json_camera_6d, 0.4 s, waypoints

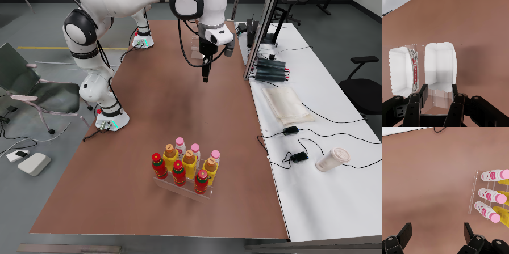R 71 -231 749, 3 60 80, -19 79 -59, 85. L 111 -766 1423, 20 19 96, -16 97 -16, 40. Camera 930, 0 -59 -80
{"right": {"position": [0.071, -0.231, 0.749], "rotation": [0.981, 0.133, -0.141, -0.191, 0.788, -0.586], "gripper": 0.085}, "left": {"position": [0.111, -0.766, 1.423], "rotation": [0.966, 0.122, -0.227, -0.162, 0.973, -0.163], "gripper": 0.040}}

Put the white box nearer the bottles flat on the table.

{"right": {"position": [0.071, -0.231, 0.749], "rotation": [0.981, 0.133, -0.142, -0.191, 0.788, -0.586], "gripper": 0.085}, "left": {"position": [0.125, -0.721, 1.453], "rotation": [0.957, 0.119, -0.263, -0.139, 0.989, -0.056], "gripper": 0.040}}
